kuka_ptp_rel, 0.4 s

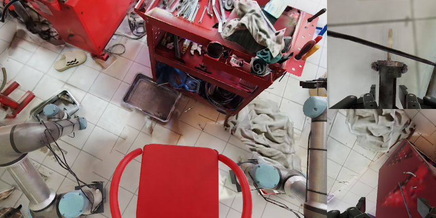R joints -108 -66 -105 -70 98 -17, 380 -689 625, 49 0 -87, -2 100 -1, 87. L joints 93 -49 118 -158 -90 40, 506 625 53, -1 1 -100, 61 79 0, 42. Camera 64 29 1454, 32 -4 -95, -14 -99 0

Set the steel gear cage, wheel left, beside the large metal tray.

L: PTP_REL {A1 -0.01, A2 0.09, A3 -0.08, A4 -0.01, A5 0.00, A6 -0.01}
L: GRIP(1.3)
